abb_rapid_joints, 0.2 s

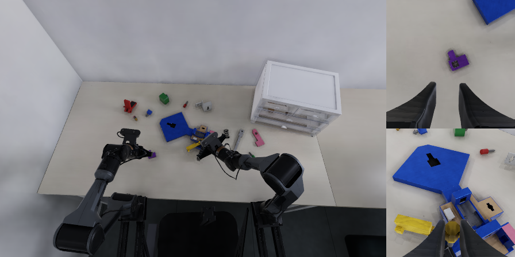R joints 38 100 -34 6 -29 -6, 301 -14 100, 63 55 -55, 67 -74 3, 13. L joints -8 58 -35 -1 48 3, 214 275 164, 38 -4 -92, -12 -99 -1, 21. Camera -93 13 992, 46 2 -89, 3 -100 -1
T_ROB_R: MoveAbsJ [37.9,100.2,-34.0,6.4,-29.3,-5.6], vmax, fine, tool0;
T_ROB_R: g_MoveTo 12.9;
T_ROB_L: MoveAbsJ [-8.3,58.4,-34.5,-1.3,48.4,3.5], vmax, fine, tool0;
T_ROB_L: g_MoveTo 21.0;

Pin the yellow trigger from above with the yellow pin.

T_ROB_R: MoveAbsJ [37.7,102.8,-35.0,7.1,-33.6,-3.8], vmax, fine, tool0;
T_ROB_R: g_MoveTo 0.0;
T_ROB_L: g_MoveTo 20.8;
